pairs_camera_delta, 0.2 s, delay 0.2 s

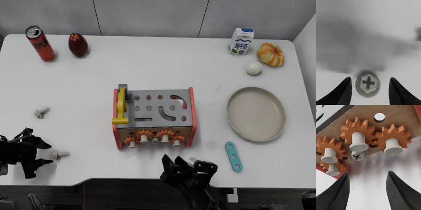R 42 159 736, -41 -52 75, 78 22 58, 39. L -351 158 813, 36 24 90, -22 -92 34, 40. Camera 851, 3 -41 -91

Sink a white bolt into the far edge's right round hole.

R: position x=+0 y=+0 z=+0 rotation rx=+0.0 ry=+0.0 rz=+0.1 grip=-1 | L: position x=+2 y=+4 z=+10 rotation rx=-2.5 ry=+1.5 rz=+0.3 grip=+1
